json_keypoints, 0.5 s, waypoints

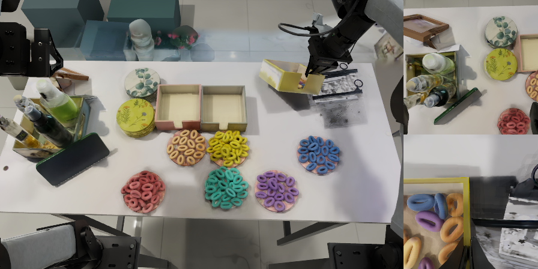R 461 -206 63, -6 30 -95, 13 -94 -31, 4. L 273 352 325, 49 -1 -87, -1 -100 0, 98. Camera -23 52 679, 43 4 -90, 3 -100 -2
{"right": {"points": [468.1, -242.7, 177.0, 459.8, -194.8, 66.6, 462.8, -217.4, 59.2]}, "left": {"points": [214.2, 352.9, 429.6, 272.2, 293.0, 325.0, 273.6, 411.2, 324.8]}}

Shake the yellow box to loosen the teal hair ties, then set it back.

{"right": {"points": [478.8, -248.0, 180.8, 462.4, -190.5, 76.2, 464.5, -208.6, 67.9]}, "left": {"points": [214.0, 353.0, 429.5, 272.2, 293.0, 325.0, 273.7, 411.2, 324.8]}}
